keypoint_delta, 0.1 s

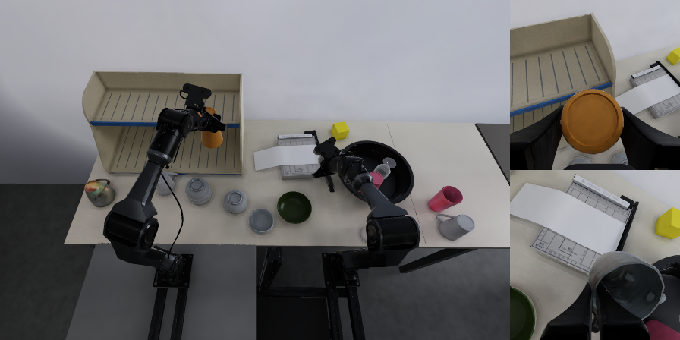R 287 844 539, -12 84 53, 86 -18 48, 3. L -135 627 574, 20 68 71, 94 6 -33, 58. Camera 1017, 2 86 52, 100 -2 0

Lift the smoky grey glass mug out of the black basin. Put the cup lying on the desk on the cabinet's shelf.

R481501489494483522486485517 L507495538462494515540500488
